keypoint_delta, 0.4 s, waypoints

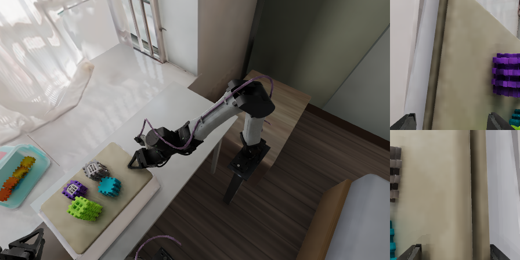R -225 713 312, -84 50 -19, 39 81 43, 36. L -460 685 68, 2 53 84, 23 -82 51, 40. Camera 861, 0 83 55, 100 0 0

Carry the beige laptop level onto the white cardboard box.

R505501496511528525483469496 L495488496500495503488501500
